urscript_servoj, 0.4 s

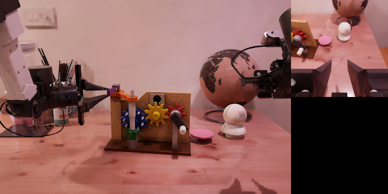R joints 11 33 35 -35 9 5, 245 -284 214, 82 1 -57, 1 -100 0, 31. L joints -7 110 43 70 56 -90, 409 110 184, 46 -89 1, 1 0 -100, 16. Camera -338 -16 350, 97 1 -23, 2 -100 0
servoj([0.1875, 0.5757, 0.6121, -0.6133, 0.1634, 0.0930]) # right
rq_move(165) # right
servoj([-0.1215, 1.9280, 0.7552, 1.2136, 0.9710, -1.5695]) # left
rq_move(208) # left

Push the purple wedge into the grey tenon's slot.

rq_move(163) # right
servoj([-0.1256, 1.9441, 0.7793, 1.2007, 0.9524, -1.5696]) # left
rq_move(255) # left
